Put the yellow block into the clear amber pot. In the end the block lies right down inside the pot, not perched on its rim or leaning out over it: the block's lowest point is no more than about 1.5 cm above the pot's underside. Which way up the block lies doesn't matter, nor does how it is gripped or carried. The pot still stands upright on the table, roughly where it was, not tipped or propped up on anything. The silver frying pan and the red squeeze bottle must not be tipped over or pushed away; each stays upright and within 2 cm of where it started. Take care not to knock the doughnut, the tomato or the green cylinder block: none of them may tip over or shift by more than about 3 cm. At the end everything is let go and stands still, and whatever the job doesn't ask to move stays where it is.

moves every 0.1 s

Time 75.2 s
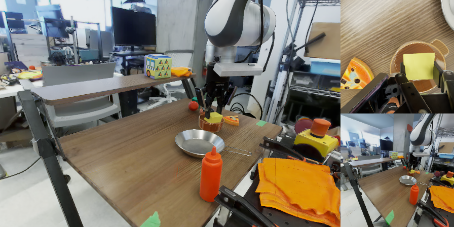C522 R542563400502600498407501465041e586417329

R497500503502500502490
R497500503502500502490
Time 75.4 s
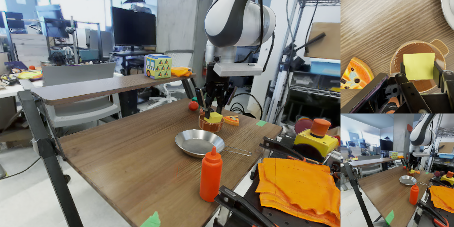C522 R542563400502600498407501465041e586417329

R496505504502500502490
R496509504
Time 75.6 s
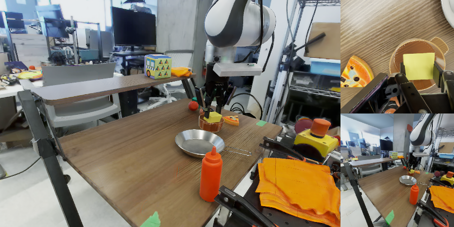C522 R542563401502600499407501464041e586417329

R497511503
R497510502
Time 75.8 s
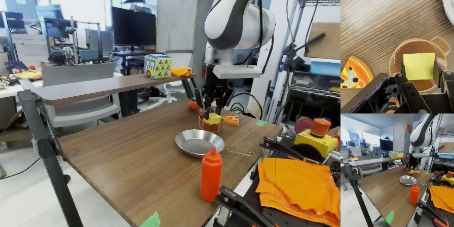C522 R542565401502600499407501464041e585418330

R497510502
R498510501
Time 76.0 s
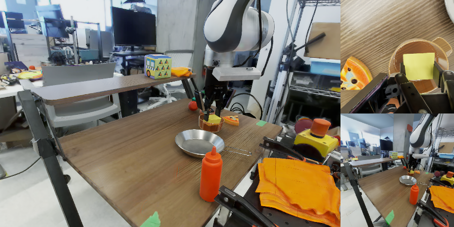C522 R542566401502600499407501464041e585419331

R498509501
R499507499
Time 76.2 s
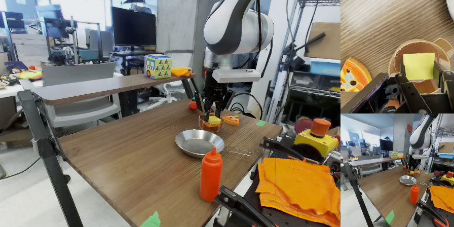C522 R542567401502600499407502464041e584420331

R499506499
R498503499
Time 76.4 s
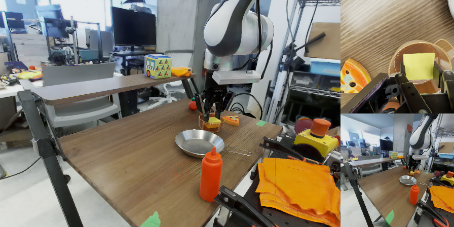C522 R542568401502600500407502464041e584420332

R498502499
R498501499
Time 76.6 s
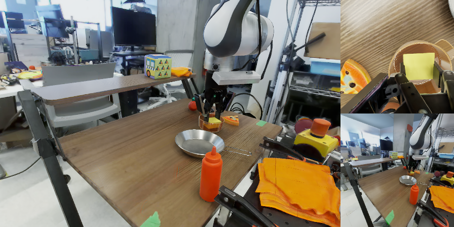C522 R542568401502600500407502464041e584420332

R498500499
R498500499
R498500499
R498501499
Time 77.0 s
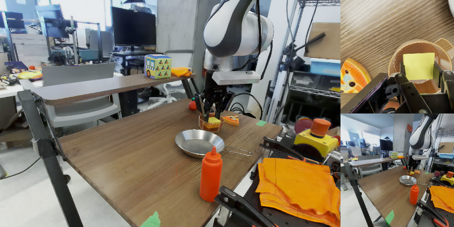C522 R542568401502600500407501464041e584420332

R499501498
R500501498
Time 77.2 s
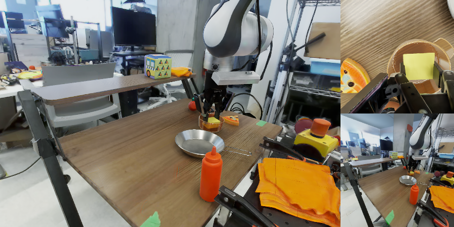C522 R541568401501600500406501465041e584420332

hold
hold
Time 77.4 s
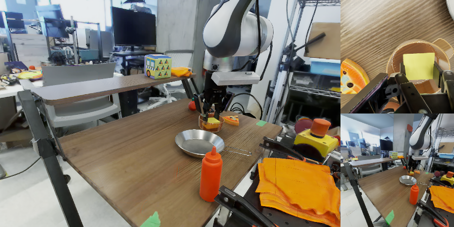C522 R541569401501600500406501465041e584420332

hold
hold
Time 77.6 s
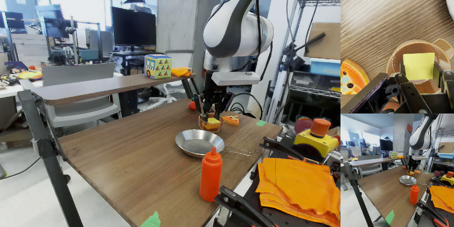C522 R541569401501600500406501465041e584421332

hold
hold
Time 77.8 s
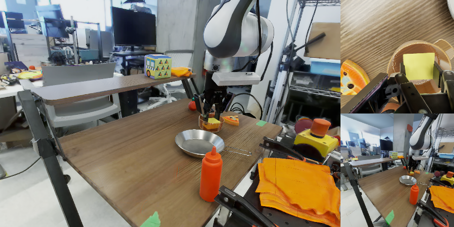C522 R542569401501600500406501465041e584421332

hold
hold
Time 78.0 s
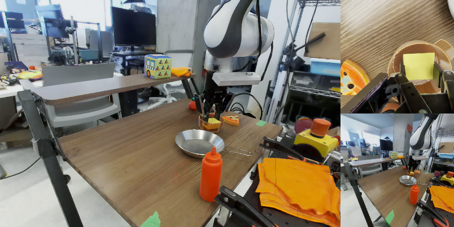C522 R542569401501600500406501465041e584420332

hold
hold
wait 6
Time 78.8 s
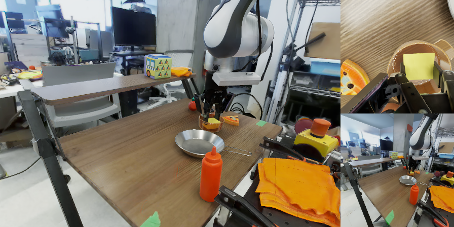C522 R542569401501600500407500464041e584420332

R500498500500500500514
hold
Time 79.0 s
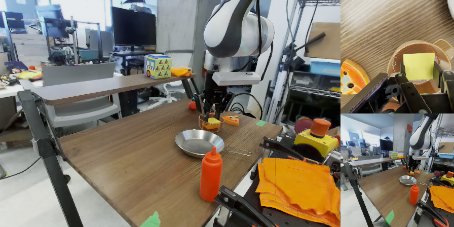C522 R542569401500600500407500464043e584420332

hold
R500500499500500500496
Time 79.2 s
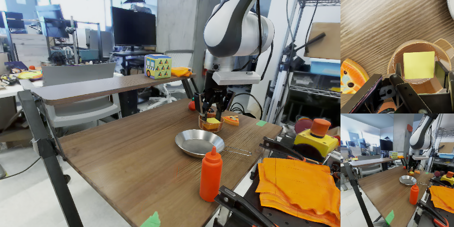C522 R541568401500600500407500465052e584420332

R500501499500500500492
R500500499500500500492
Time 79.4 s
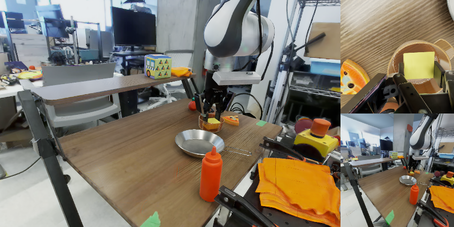C522 R542568401501600500407500465044e584420332

hold
hold
